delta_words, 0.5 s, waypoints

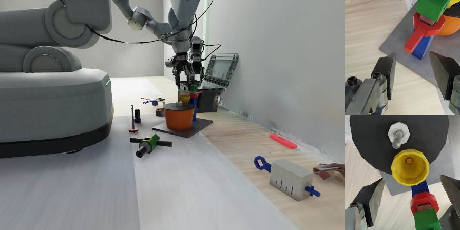R 53 146 960, 9 99 6, -64 1 77, 66. L 128 150 1106, -1 71 -71, -100 0 1, 37. Camera 331, 0 27 96, 100 0 0

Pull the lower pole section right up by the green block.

R right 21 up 48 away 25 tipaway 13 ccw 11 tipright 12 open 1 L right 0 tipaway 0 open 1
